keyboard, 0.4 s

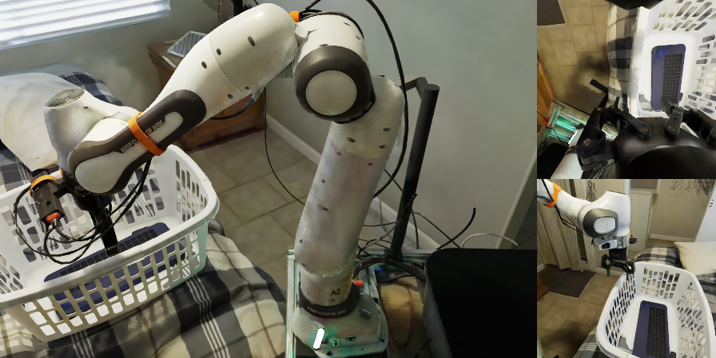R -348 709 720, 1 100 0, -50 0 87, 85. Camera 980, 0 60 80, 100 0 0

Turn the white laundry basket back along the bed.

-
